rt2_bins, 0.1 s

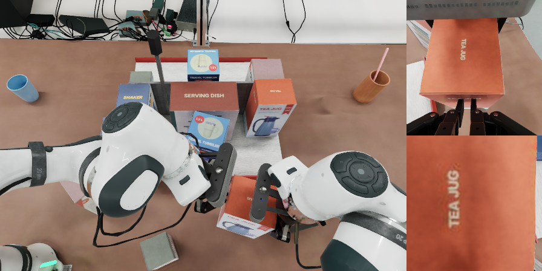R 127 -183 247, -1 9 -100, 96 -28 -3, 53. L 166 -49 294, -16 -52 -84, -96 29 1, 14. Camera 23 10 926, 44 -1 -90, 0 -100 2

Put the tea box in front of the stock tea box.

0 149 120 129 127 127 134 106 147 120 130 127 128 134 216
